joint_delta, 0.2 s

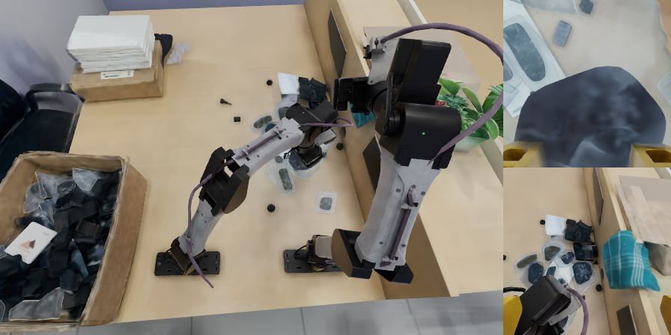R joints -8 79 128 -83 1 -9, 280 -243 474, 83 -12 -54, -6 -99 14, 94. L joints -51 126 120 -67 0 7, 315 -182 139, 19 -23 -96, -84 -53 -4, 45. Camera -122 12 881, 47 -2 -88, -2 -100 1

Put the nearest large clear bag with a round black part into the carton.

R500500500500500500501 L551343341509500501455
